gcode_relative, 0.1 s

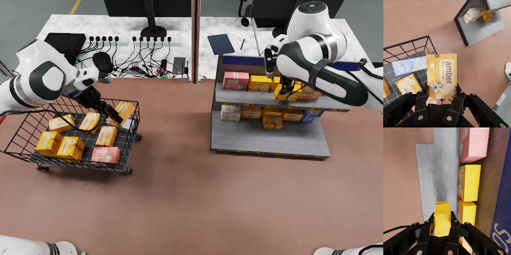R 616 -350 346, 10 -13 -99, 99 -4 10, 35. L 471 314 314, -5 -43 -90, -49 -77 40, 58. Camera -6 10 1011, 54 1 -84, 2 -100 0

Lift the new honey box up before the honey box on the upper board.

T1 G91 G1 X0.0 Y0.0 Z0.0 A0.0 B0.0 C0.0 S0.0
T2 G91 G1 X0.0 Y0.0 Z0.0 A0.0 B0.0 C0.0 S17.9
